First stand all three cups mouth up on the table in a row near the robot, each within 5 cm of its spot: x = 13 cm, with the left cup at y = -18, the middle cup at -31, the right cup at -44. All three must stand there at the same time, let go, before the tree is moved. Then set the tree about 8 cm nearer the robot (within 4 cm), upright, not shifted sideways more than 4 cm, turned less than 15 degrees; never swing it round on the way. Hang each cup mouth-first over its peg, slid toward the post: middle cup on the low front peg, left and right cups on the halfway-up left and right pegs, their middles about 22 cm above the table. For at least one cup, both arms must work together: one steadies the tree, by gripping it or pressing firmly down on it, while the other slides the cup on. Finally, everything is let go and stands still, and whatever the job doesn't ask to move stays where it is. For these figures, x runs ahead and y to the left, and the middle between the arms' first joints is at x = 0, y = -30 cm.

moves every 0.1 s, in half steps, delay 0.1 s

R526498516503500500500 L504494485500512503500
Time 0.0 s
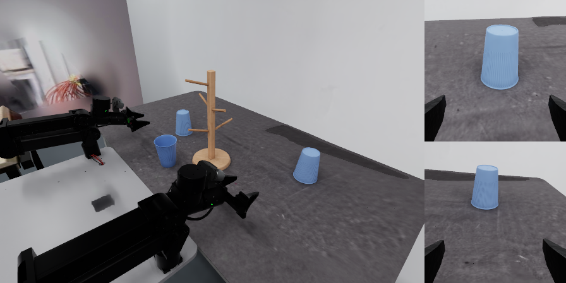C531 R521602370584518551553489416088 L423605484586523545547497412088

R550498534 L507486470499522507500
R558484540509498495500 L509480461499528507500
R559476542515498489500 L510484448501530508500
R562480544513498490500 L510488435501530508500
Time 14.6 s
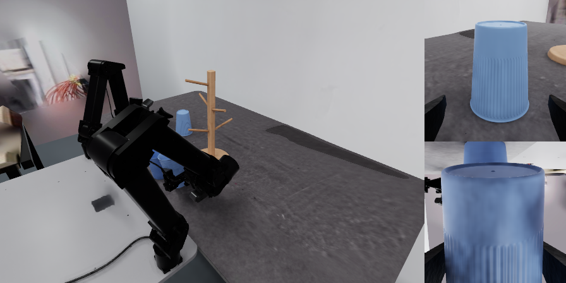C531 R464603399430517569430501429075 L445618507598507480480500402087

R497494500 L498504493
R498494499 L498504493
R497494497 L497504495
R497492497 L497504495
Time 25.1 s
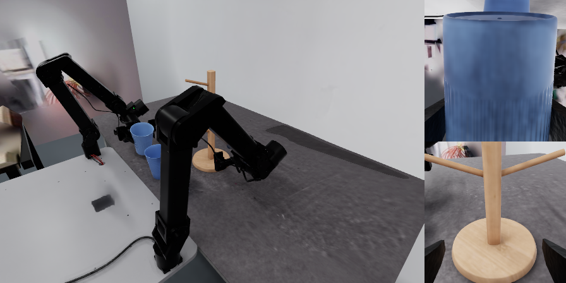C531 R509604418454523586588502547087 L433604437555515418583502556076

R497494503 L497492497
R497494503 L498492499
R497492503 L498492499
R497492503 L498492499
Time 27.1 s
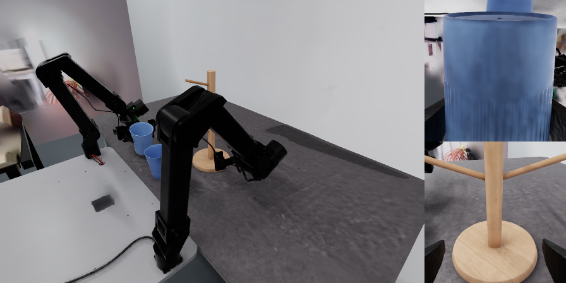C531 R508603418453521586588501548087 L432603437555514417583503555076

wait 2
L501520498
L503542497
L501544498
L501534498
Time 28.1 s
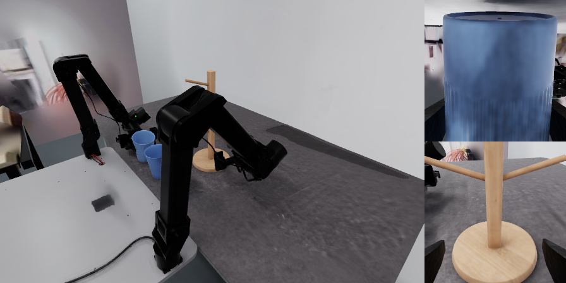C531 R508603418453521586588501548087 L433612437554513417583503555076

L498506499
L497504497
L497504497502500501514
L497504497502500501513
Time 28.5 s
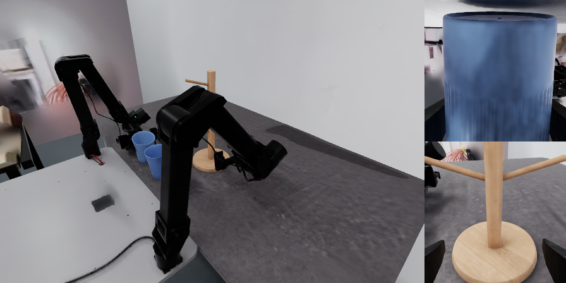C531 R508603418453521586588501548087 L433613437554513417583502555077

L498504499502500501509
hold
hold
hold
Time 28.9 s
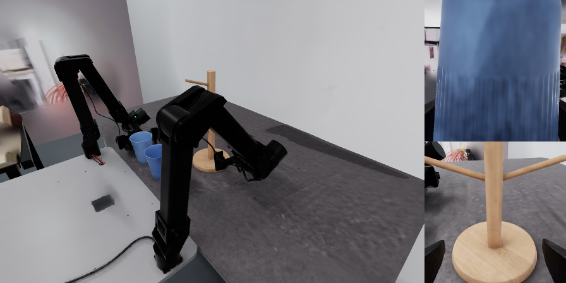C531 R508603418453521586588501548087 L432613437554513417584502555087

L490500515506500505500
L480498530509500508500
L460498539514500514500
L448494543520502517500
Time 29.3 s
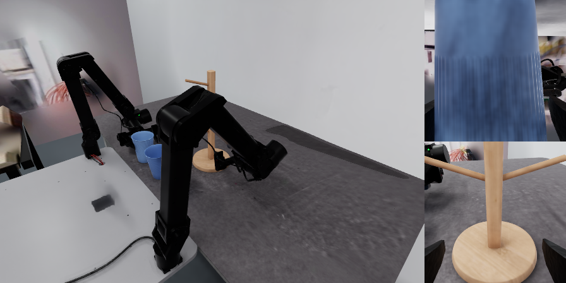C531 R508603418453521586588501548087 L432612442555518419583502556087

L450486544521506515500
L455488538518508513500
L462490530514508512500
L473494514508506509500
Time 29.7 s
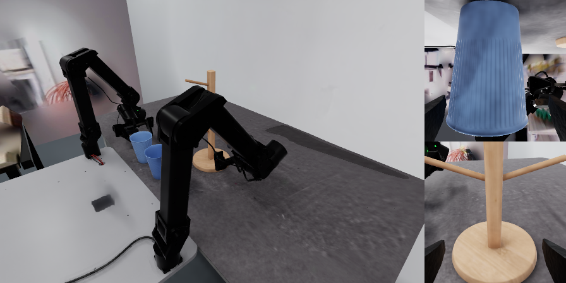C531 R508603418453521586588501548087 L426610451554531421583500556087

L478496510505504509500
L480496515505502509500
L482494516505502507500
L483494512505504507500
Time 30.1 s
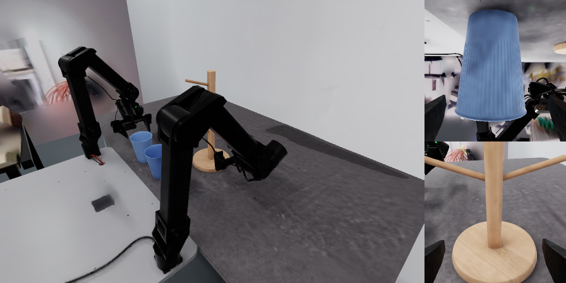C531 R508603418453521586588501548087 L422609455551538423583500555087

L485496508502504507500
L485496508502502507500
L485496508502502507500
L485496508502502507500
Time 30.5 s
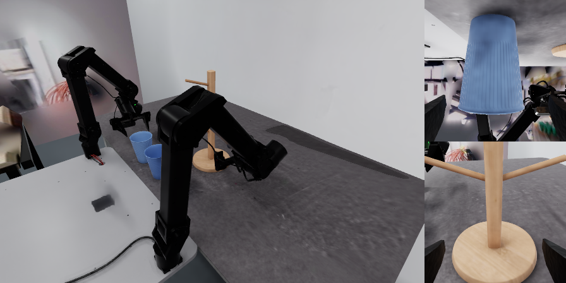C531 R508603418453521586588501548087 L420608458550541424584500555087

L486496504501502506500
L490498499522522471500
L493498496543542437500
L495500496555552416500
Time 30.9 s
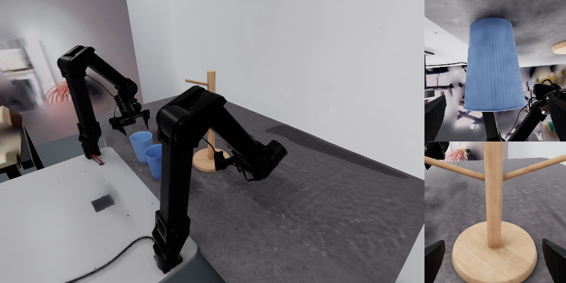C531 R508603418453521586588501548087 L419607459549543424587485548087

L494500495559556411500
L495500496558556408500
L495500496560556407500
L495498496560556407500
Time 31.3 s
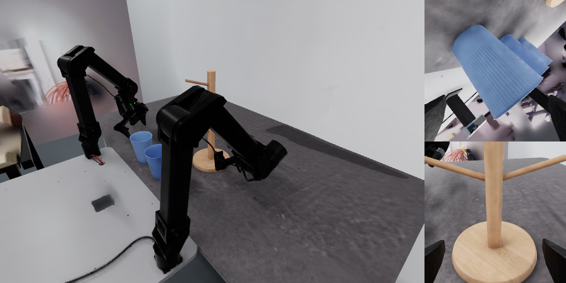C531 R508603418453521586588501548087 L419608459549543424570428504087

L495498496560556407500
L497498497560556407500
L497498497560556407500
L497498497560556407500
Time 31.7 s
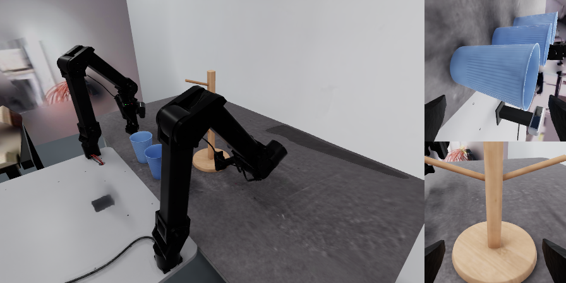C531 R508603418453521586588501548087 L419608459548543424513411457087

L497498497560556407500
L497498497560556407500
L497498497560556407500
L497498495560556407500
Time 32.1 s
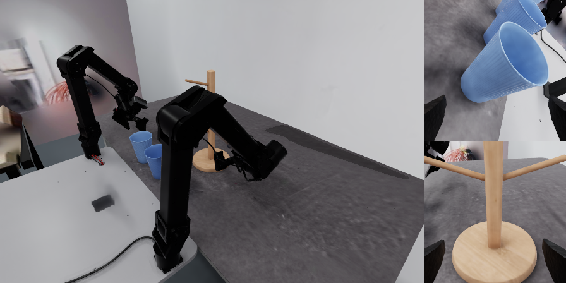C531 R508603418453521586588501548087 L419608459548544424455438436087

L497498495560556407500
L497498495537538440500
L495498496515518476500
L494498495501506496500
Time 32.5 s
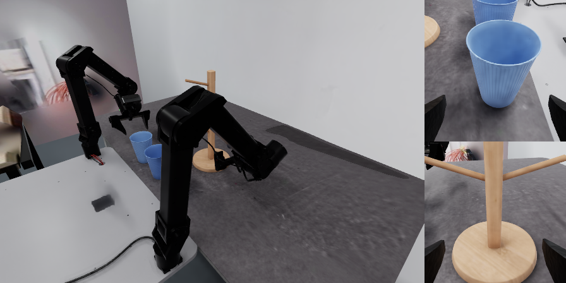C531 R508603418453521586588501548087 L419607460549544424416498445087

L494498495
L495498496
L495498496
L495498496
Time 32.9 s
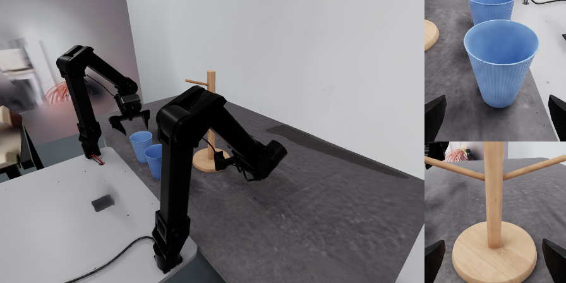C531 R508603418453521586588501548087 L419607459548544424415501447087

L495498496
L495498496
L497498497
hold
hold
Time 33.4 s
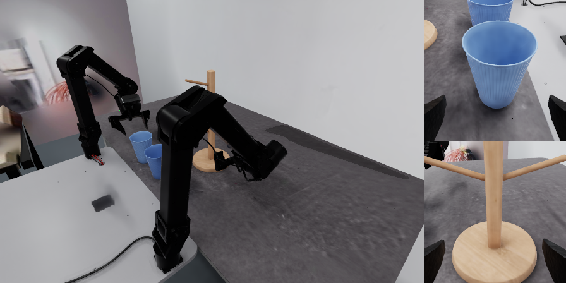C531 R508603418453521586588501548087 L419607459548543423415499447087

hold
R484506526501502498468
R471512551501502498468
R476510553501502498481
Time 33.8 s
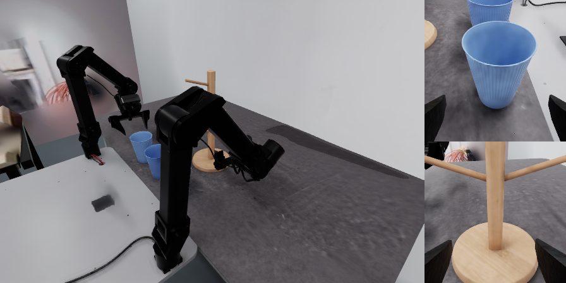C531 R506604421452520586587500549066 L419607459547543423415499447087

R481510554
R474516559
R476514550500506500500
R479512553500506500500
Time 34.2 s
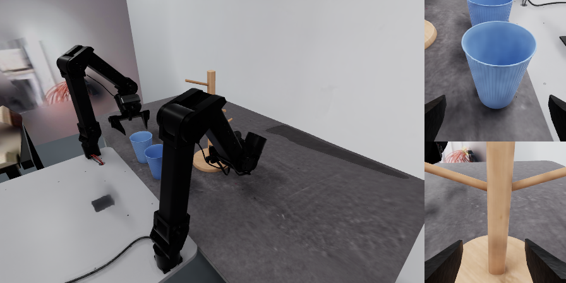C531 R500606432452520585587499549055 L419607459547543423415498447087

R476514560
R477510556
R486508545
R496504530
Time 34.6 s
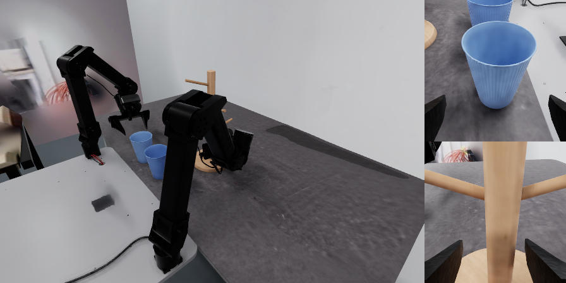C531 R495609441452520585587500549055 L419607459547543423415498447087

R499502517
R501502508
R503502505
R505502504500504500460
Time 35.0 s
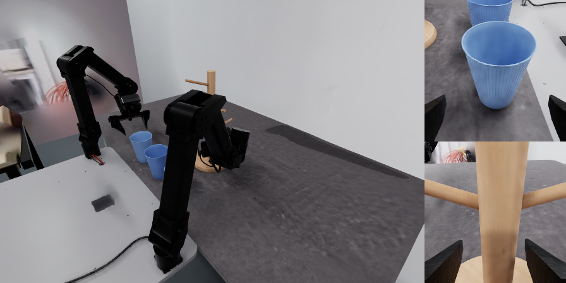C531 R494609444452520586587500549055 L419607459547543423415498447087

R505500504500504500460
R503500503498504499460
R502502501498502499477
R502502501500502500477
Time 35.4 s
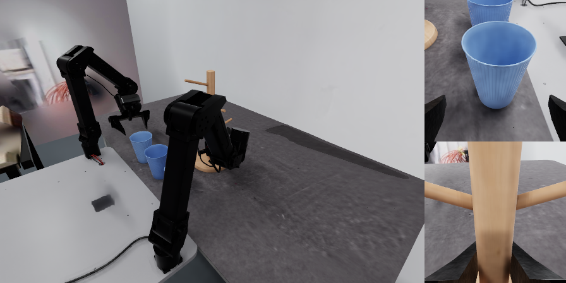C531 R494609444453520586588500548024 L419607459547543423415498447087

R502502501500502500477
hold
hold
R502492501
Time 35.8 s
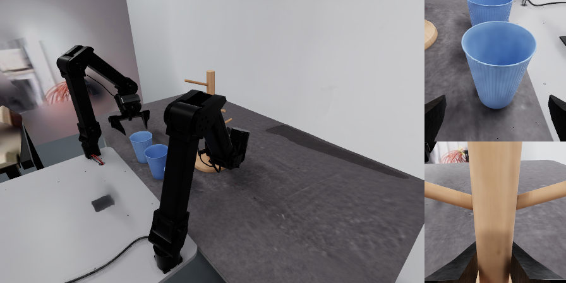C531 R494609444453520586588499548024 L419607459547543423415498447087

R502484501
R495480496
R486476491
R471478481 L508516484494498498500
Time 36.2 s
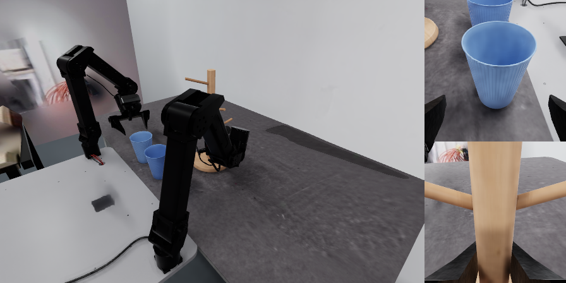C531 R493608444454521586588501547024 L419607459547543423415498447087

R462484474 L520530467490498494500
R459492471 L528538461488498490500
R459492471505500497490 L531538463489496488500
R471496478507500495490 L534538456485496487500
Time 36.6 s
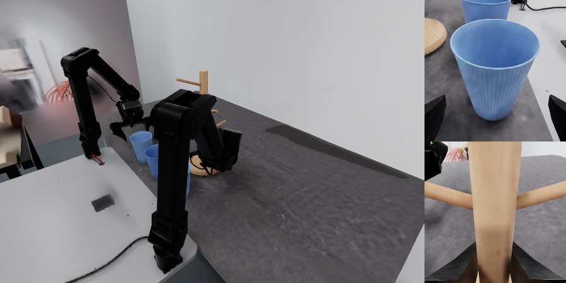C531 R486608438454522586588502547024 L421613453548537421415498448087

R482500487508500496490 L539536450482494485500
R493500496507500498490 L534524463485494487500
R496502499 L532516472486496488500
R499506502 L530514468486496488500
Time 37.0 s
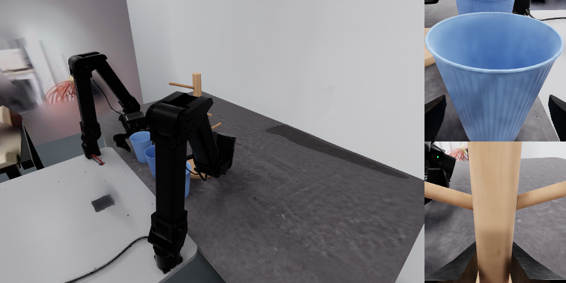C531 R483609435454521586588500547024 L427619444551527418415498447087

R497504500 L523508475489496491500
L519500490494496492500
L511496496494498495500
L504496498
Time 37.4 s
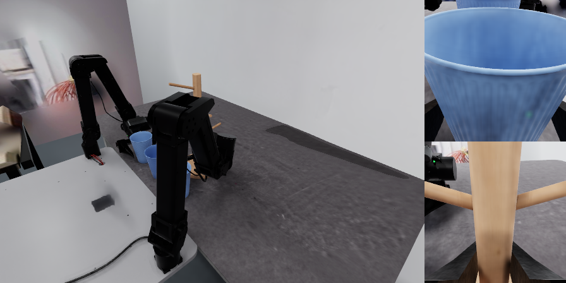C531 R483609435453519586588500548024 L430622440553521418416498445087

L501494498498500496471
L500494497498500496471
L501496498498500496483
L500496497498502496489
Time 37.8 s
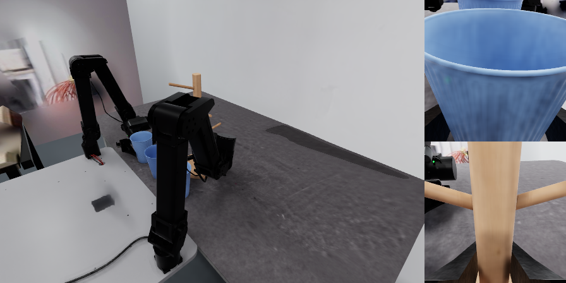C531 R483609435454519587588499547024 L430621440554520418417498445070

L500496497498502496489
L501496498500500497489
L501496498
hold
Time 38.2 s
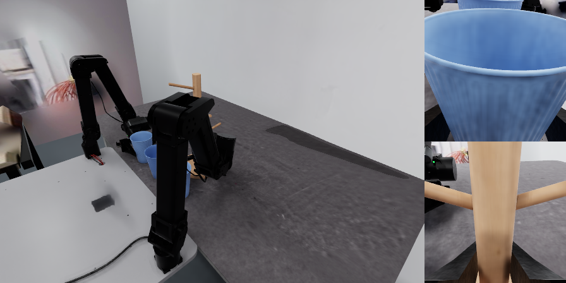C531 R483609435454519587588499547024 L430621440554520418417497445070

L500486497
L500474497
L498470499
L500472500
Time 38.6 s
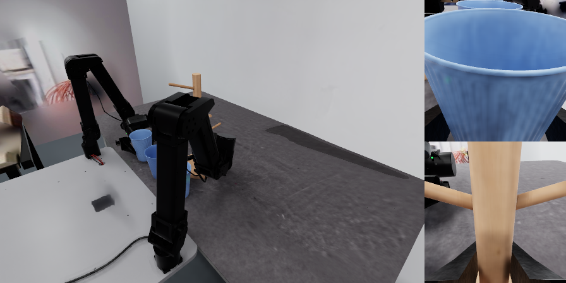C531 R483609435454519587588499547024 L430619440554520418417498445070

L501476498
L501478498
L503480500
L501482498
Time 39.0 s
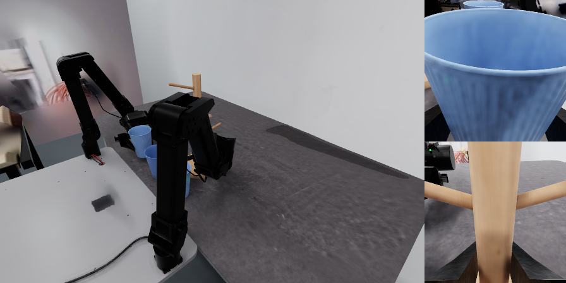C531 R483609435454519587588499547024 L430614440554520418417498445070

L501482498
L503482500
L502488501
L502494501
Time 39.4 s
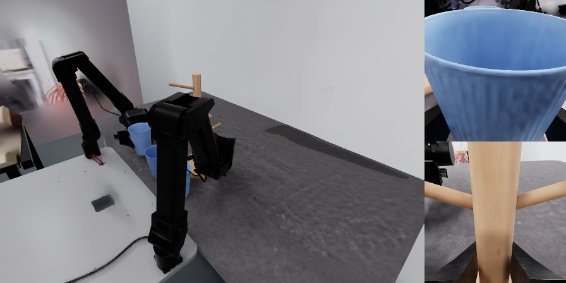C531 R483609435454519587588499547024 L430612440554520418417497445070

hold
L503498500
L503496500
L503496500
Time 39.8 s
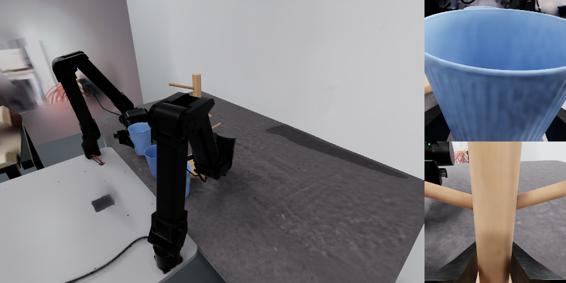C531 R483609435454519587588499547024 L430611440554520418417496445070

hold
hold
hold
L505476507516496493490
L507454516530490492490
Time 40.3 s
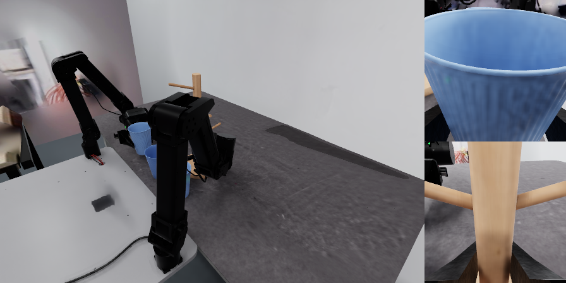C531 R483609435454519587588499547024 L430610440554521419417499444070

L514444524536486494490
L515446528537484497490
L518448531537484497490
L521450534538484498490
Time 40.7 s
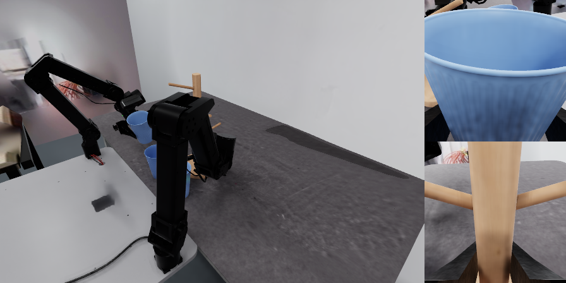C531 R483609435454519587588499547024 L432601444561534428421516440070

L525450536539484496490
L528450539538484495490
L529452540538484495490
L531454541539484494490
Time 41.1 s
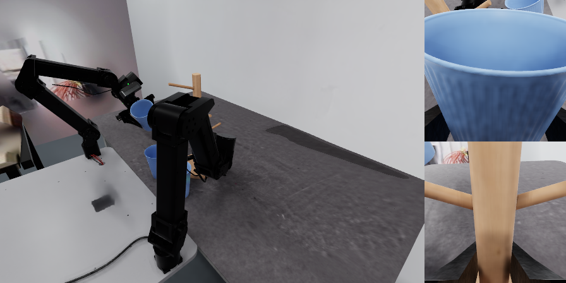C531 R483609435454519587588499547024 L437590451569550447428535440070

L534454544540484492490
L537454544540482492490
L538454545540482492490
L540454546542484491490
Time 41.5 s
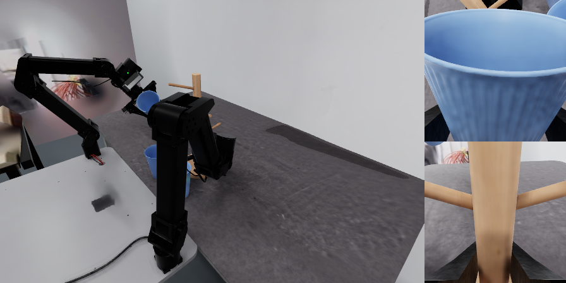C531 R483609435454519587588499547024 L443582458575558468435552445070

L542454546543484489490
L544454544543484489490
L544456544543484489490
L545456543543484489490
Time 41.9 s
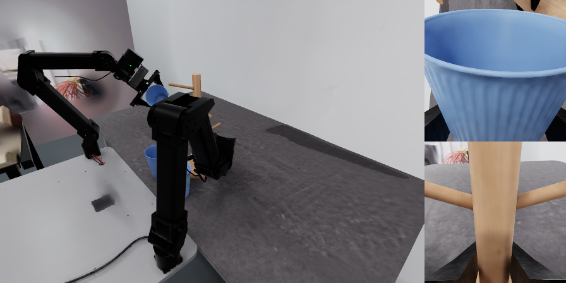C531 R483609435454519587588499547024 L449577464578561488441566453070

L543458539543484486490
L545456537543484486490
L544456534543484486490
L543458533543484486490
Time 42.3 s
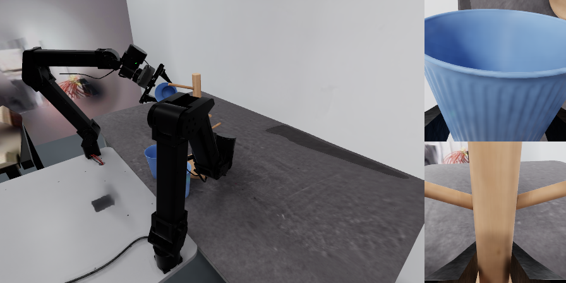C531 R483609435454519587588499547024 L457571471580558513448580469070

L539460528543482486490
L537462521540484486490
L526466516529488487490
L524470512526490488490
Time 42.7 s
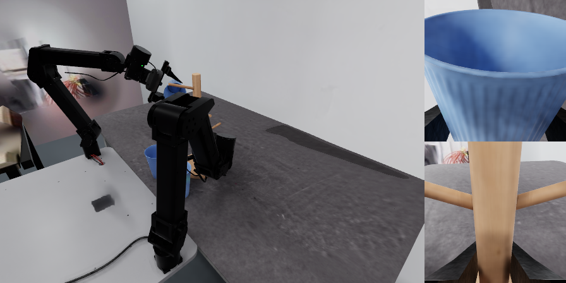C531 R483609435454519587588499547024 L464568475581549533453587486070

L524476509526490488490
L522480508526490491490
L515480507518492491490
L515482504518492491490
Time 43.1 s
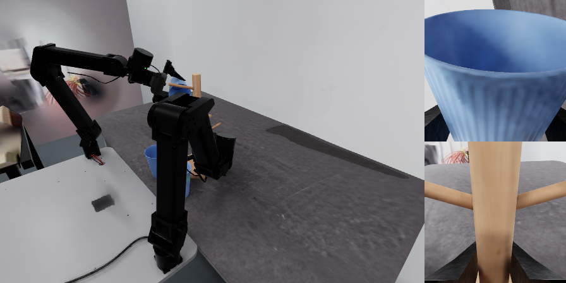C531 R483609435454519587588499547024 L467566475580542543456590497070

L516484500520490491490
L518484500523490491490
L514482502519490490490
L507484504512494492490
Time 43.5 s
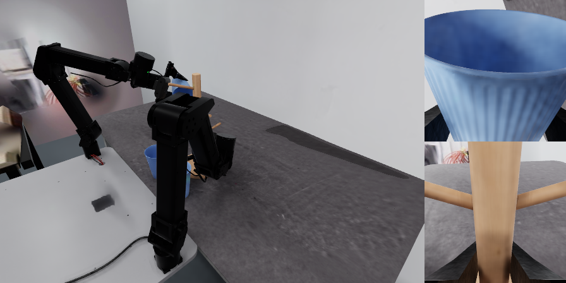C531 R483609435454519587588499547024 L469565475579533551457590507070

L505486504506496492490
L505488504502496494490
L503488503501498493490
L503488503499498494490
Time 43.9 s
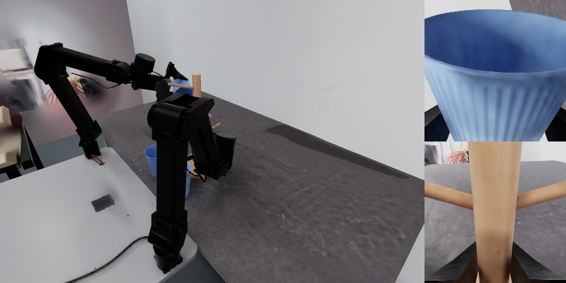C531 R483609435454519587588499547024 L470565475579531554458590510070

L503486503499498494490
L503486503499498494490
L503486503501498493490
L503484503501498493490
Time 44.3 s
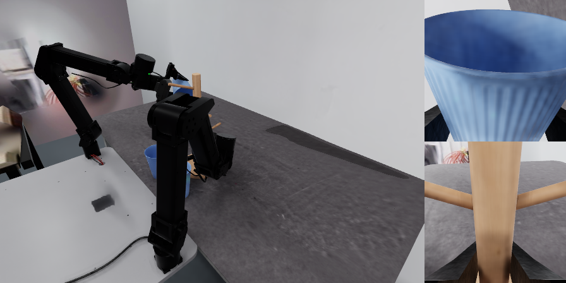C531 R483609435454519587588499547024 L470565475578531554458590510070

L503484503501498493490
L503486503501498493490
L503486503501498493490
L503486503501498493490
L503486503499498494490
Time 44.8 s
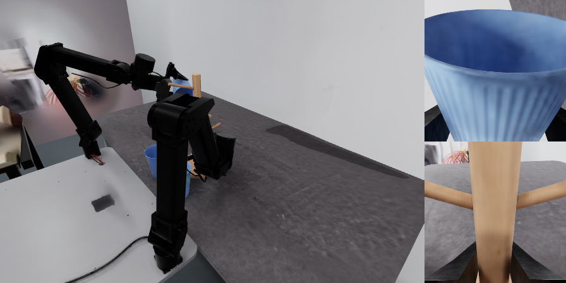C531 R483609435454519587588499547024 L470565475579531554458590510070

L503488503499498494490
L514496477499498492490
L524500452498498490490
L529508441498498490490
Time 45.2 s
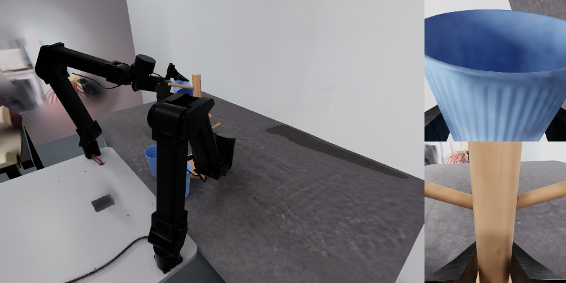C531 R483609435454519587588499547024 L471566472579531553458590510070

L527508449498496490490
L519496471497496487490
L516496474497496487490
L517498473498496490490
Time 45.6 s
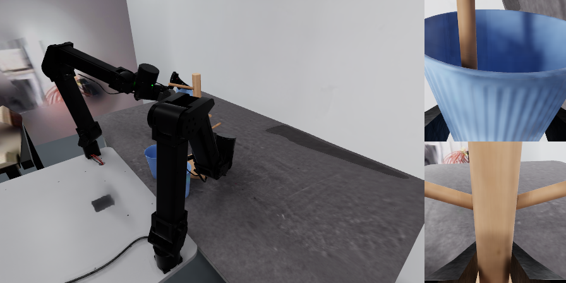C531 R483609435454519587588499547024 L475570462580530553459591510070

L517504470498496493490
L514496480498496490490
L512492486498496490490
L512492486498496490490
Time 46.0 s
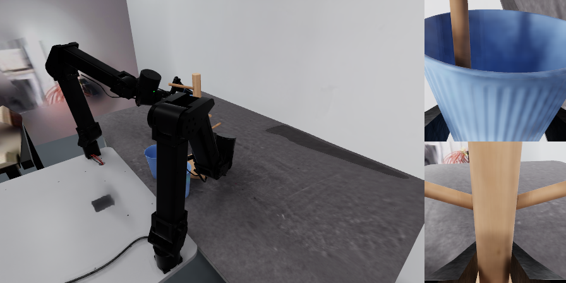C531 R483609435454519587588499547024 L477573457580530553459591511070

L512492486498496493490
L510490488496496492490
L507488495496496492490
L507492495498496493490
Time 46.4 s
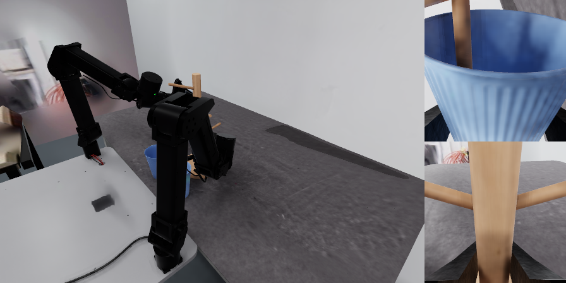C531 R483609435454519587588499547024 L478574454580530553459591510070

L509494492498496493490
L509494489498498493490
L507490495498498493490
L507488495498498493490
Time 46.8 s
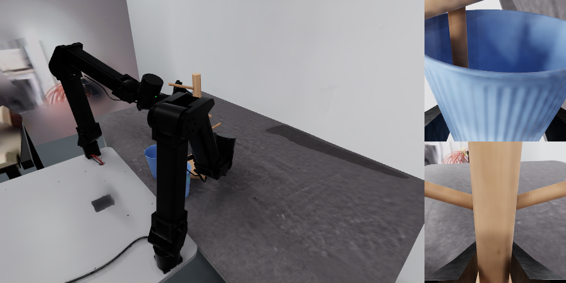C531 R483609435454519587588499547024 L479575453579529554459591510070

L507488495498500493490
L507490495498500493490
L505488497498500493490
L505488497498500493490
L505490497498500493490
L505490497498500493490
L505490497498500493490
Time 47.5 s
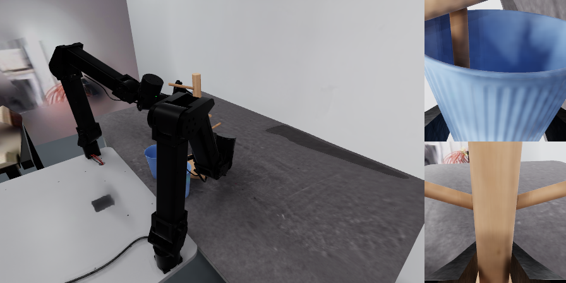C531 R483609435454519587588499547024 L479575453579529554460591510070

L505490497497500495490
L505490497
L505492497
L505490497498500493490
L505490497498500493490
